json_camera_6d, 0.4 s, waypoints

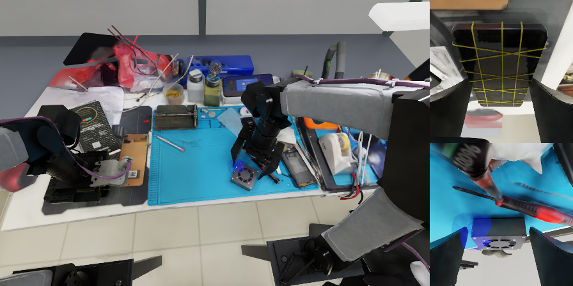R 98 74 558, -12 61 78, 89 42 -19, 79. L -359 112 508, -6 49 87, 8 87 -48, 74. Camera 543, 6 -47 -88
{"right": {"position": [0.098, 0.074, 0.558], "rotation": [0.446, -0.671, 0.592, 0.886, 0.423, -0.188], "gripper": 0.079}, "left": {"position": [-0.359, 0.112, 0.508], "rotation": [0.995, -0.039, 0.088, 0.076, 0.873, -0.481], "gripper": 0.074}}

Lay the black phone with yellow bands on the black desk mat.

{"right": {"position": [0.098, 0.076, 0.562], "rotation": [0.435, -0.678, 0.592, 0.892, 0.412, -0.185], "gripper": 0.079}, "left": {"position": [-0.359, 0.115, 0.510], "rotation": [0.996, -0.030, 0.085, 0.068, 0.871, -0.487], "gripper": 0.033}}
